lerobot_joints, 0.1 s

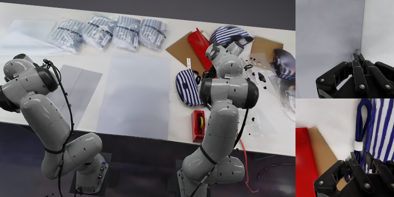R joints 4 40 -21 -92 31 116 -52, 638 -392 76, -11 29 -95, -33 89 31, 32. L joints 39 40 4 -102 -4 141 54, 484 745 16, 0 0 -100, 17 98 0, 9. Camera -105 -14 1126, 47 2 -88, 9 -100 2
{"right_j1.pos": 4.1, "right_j2.pos": 40.1, "right_j3.pos": -21.0, "right_j4.pos": -92.1, "right_j5.pos": 31.4, "right_j6.pos": 115.7, "right_j7.pos": -52.4, "right_grip.pos": 36, "left_j1.pos": 38.7, "left_j2.pos": 39.5, "left_j3.pos": 4.1, "left_j4.pos": -101.8, "left_j5.pos": -3.8, "left_j6.pos": 141.2, "left_j7.pos": 53.6, "left_grip.pos": 10}

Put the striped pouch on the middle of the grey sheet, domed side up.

{"right_j1.pos": 4.1, "right_j2.pos": 40.1, "right_j3.pos": -21.0, "right_j4.pos": -92.1, "right_j5.pos": 31.4, "right_j6.pos": 115.7, "right_j7.pos": -52.4, "right_grip.pos": 36, "left_j1.pos": 38.5, "left_j2.pos": 38.5, "left_j3.pos": 4.1, "left_j4.pos": -102.4, "left_j5.pos": -3.7, "left_j6.pos": 140.8, "left_j7.pos": 53.4, "left_grip.pos": 0}
